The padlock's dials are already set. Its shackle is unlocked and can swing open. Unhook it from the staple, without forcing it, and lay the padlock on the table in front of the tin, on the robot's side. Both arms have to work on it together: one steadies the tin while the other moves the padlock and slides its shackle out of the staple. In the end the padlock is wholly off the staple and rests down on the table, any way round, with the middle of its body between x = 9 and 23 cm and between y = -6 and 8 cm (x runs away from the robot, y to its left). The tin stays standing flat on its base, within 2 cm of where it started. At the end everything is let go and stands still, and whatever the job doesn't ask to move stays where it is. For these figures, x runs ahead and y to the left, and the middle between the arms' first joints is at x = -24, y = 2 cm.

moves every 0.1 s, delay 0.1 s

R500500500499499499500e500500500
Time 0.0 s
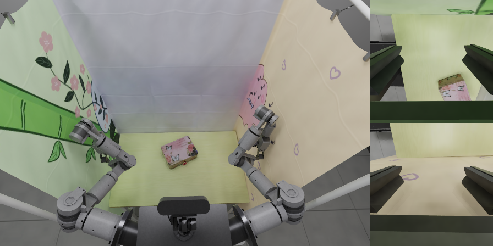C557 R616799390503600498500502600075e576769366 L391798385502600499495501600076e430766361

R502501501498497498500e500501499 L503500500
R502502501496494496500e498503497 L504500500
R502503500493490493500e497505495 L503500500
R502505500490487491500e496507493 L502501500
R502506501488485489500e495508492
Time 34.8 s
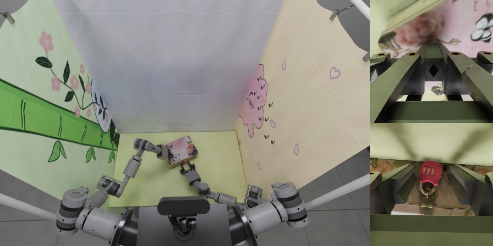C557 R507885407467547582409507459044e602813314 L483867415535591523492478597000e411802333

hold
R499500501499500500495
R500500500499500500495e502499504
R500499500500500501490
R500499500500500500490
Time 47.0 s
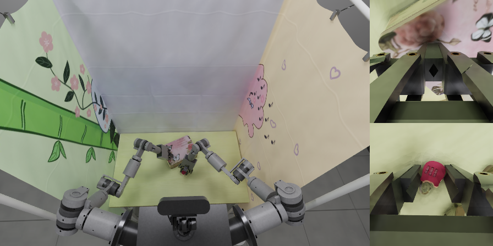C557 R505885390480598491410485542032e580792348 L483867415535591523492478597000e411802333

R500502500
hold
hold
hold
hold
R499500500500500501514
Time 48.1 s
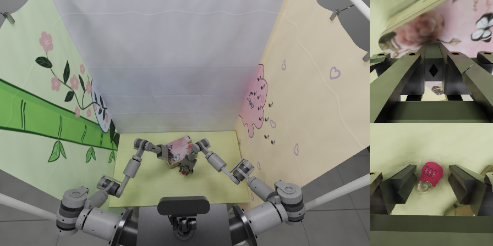C557 R505885390479597491411484542043e580792348 L483867415535591523492478597000e411802333

hold
R501495500 L500496500
R501491500 L500492500
R501482500500500500510 L499484499500500500530
R502474501500500500510 L498477499500500500530
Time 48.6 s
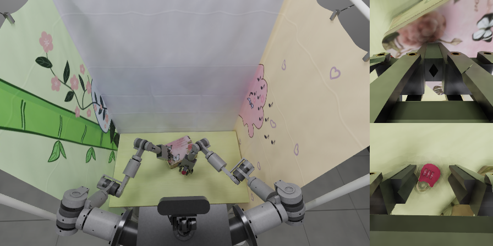C557 R504881389479597491410484541046e580792349 L482865414535591522493479598006e411801333

R502468501500500500519 L496473498500500500540
R502464501500500500514 L494470498500500500535
R502468501500500500518 L493473497500500500539
R502472501500500500511 L493477496500500500525
R501485501500500500507 L496488498500500500512
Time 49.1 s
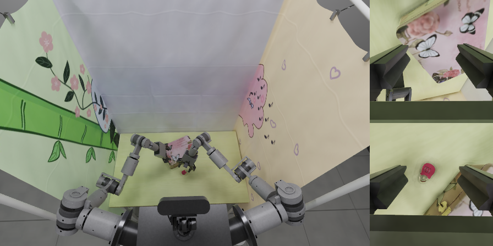C557 R506865390479597491410485541071e582791351 L479851412534592522494479598072e410800335

R500497501 L499497500
hold
hold
hold
hold
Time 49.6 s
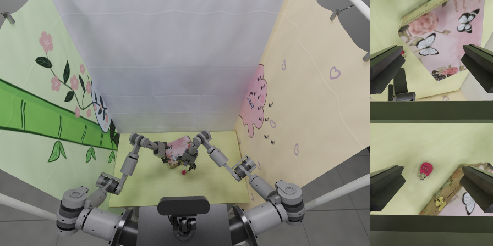C557 R505863390479597491410484541072e582790352 L479850412534591522494479598073e410800336

hold
hold
hold
hold
hold
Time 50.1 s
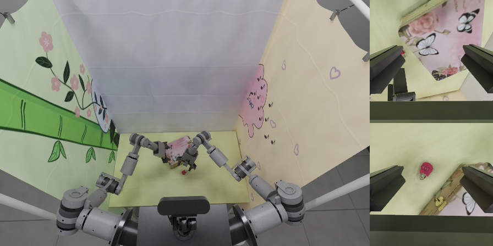C557 R505863390479597491410484541072e582790352 L479850412534591522494479598073e410800336

hold
hold
hold
hold
hold
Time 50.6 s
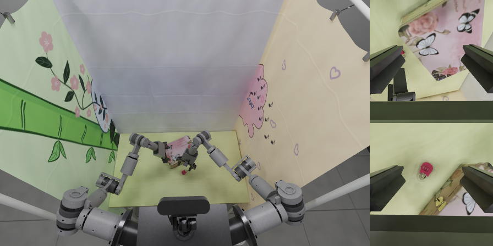C557 R505863390479597491410484541072e582790352 L479850412534591522494479598073e410800336

done
